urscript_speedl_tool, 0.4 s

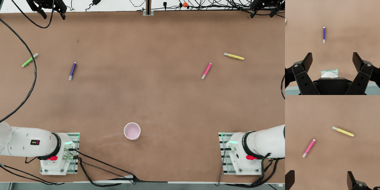R 540 637 602, 0 100 -9, 100 0 2, 87. L -420 633 603, 0 100 -5, 100 -1 -8, 87. Camera 1044, -1 95 33, 100 1 0

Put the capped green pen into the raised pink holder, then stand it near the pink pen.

speedl(in_tool([-0.066, -0.080, 0.043, 0.02, 0.01, 0.00]), a=5) # right
rq_move(141) # right
speedl(in_tool([-0.005, -0.045, 0.035, 0.01, 0.00, 0.06]), a=5) # left
rq_move(124) # left
